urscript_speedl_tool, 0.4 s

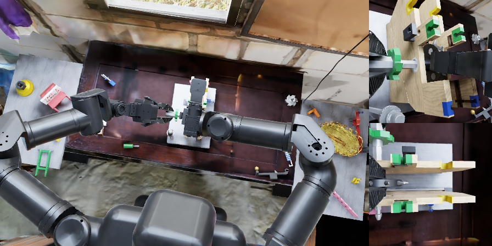R 39 1204 262, 4 96 27, 99 0 -14, 10. L -58 1228 275, 72 69 7, -13 22 -97, 22. Camera 1376, 0 98 19, 100 0 0

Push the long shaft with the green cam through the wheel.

speedl(in_tool([0.001, 0.001, 0.000, 0.00, 0.00, 0.00]), a=5) # right
rq_move(234) # right
speedl(in_tool([0.007, -0.001, 0.005, 0.00, 0.00, 0.00]), a=5) # left
rq_move(254) # left
